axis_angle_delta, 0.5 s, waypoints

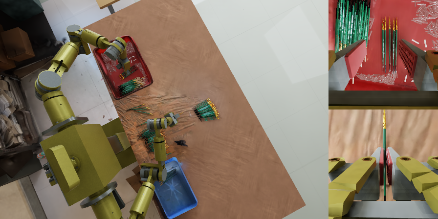R 520 -26 26, 28 1 -96, 3 -100 0, 4. L 350 434 124, -20 -2 -98, -11 99 0, 48. Camera 426 -26 1287, 4 7 -100, 89 -46 0

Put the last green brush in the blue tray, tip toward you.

right position: 0.1 0.1 3.2; rotation: 0.71 0.70 0.10 0.2; gripper: 0.0
left position: 0.0 0.0 0.0; gripper: 5.1
